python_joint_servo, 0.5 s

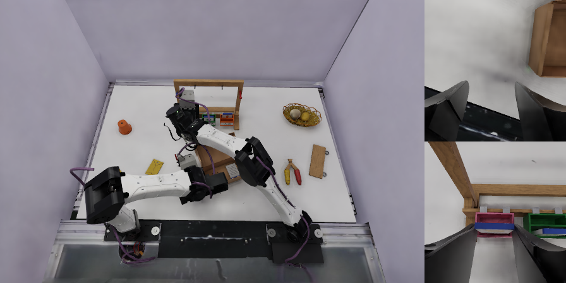R joints 51 142 122 -15 46 25, 478 114 117, 91 -1 -41, -1 -100 1, 44. L joints -72 91 60 -61 -30 -94, 137 81 80, 45 20 -87, 39 -92 -1, 63. Camera -149 10 974, 50 0 -87, 1 -100 1
right.servo_j([0.890, 2.480, 2.122, -0.262, 0.806, 0.429])
right.gripper.move(0.044)
left.servo_j([-1.250, 1.588, 1.047, -1.067, -0.520, -1.636])
left.gripper.move(0.063)

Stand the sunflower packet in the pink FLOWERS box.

right.servo_j([0.889, 2.494, 2.072, -0.198, 0.799, 0.423])
right.gripper.move(0.030)
left.gripper.move(0.062)
